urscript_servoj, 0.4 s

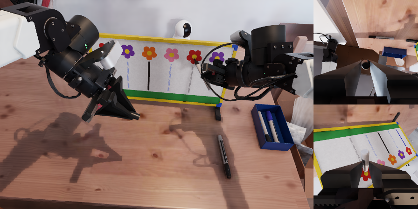R joints 12 100 74 -18 -24 17, 446 -130 190, 55 56 -62, -27 82 50, 12. L joints -23 101 92 -70 47 65, 288 52 217, -17 -72 -67, 98 -8 -17, 15. Camera 2 -11 586, 65 1 -76, 5 -100 3
servoj([0.2105, 1.7440, 1.2982, -0.3200, -0.4176, 0.2889]) # right
rq_move(219) # right
servoj([-0.3963, 1.7702, 1.5998, -1.2225, 0.8195, 1.1306]) # left
rq_move(212) # left

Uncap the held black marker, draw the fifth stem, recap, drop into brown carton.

servoj([0.2216, 1.5992, 1.1332, -0.3050, -0.4861, 0.1829]) # right
rq_move(255) # right
servoj([-0.4062, 1.7667, 1.5846, -1.2008, 0.8170, 1.1164]) # left
rq_move(255) # left
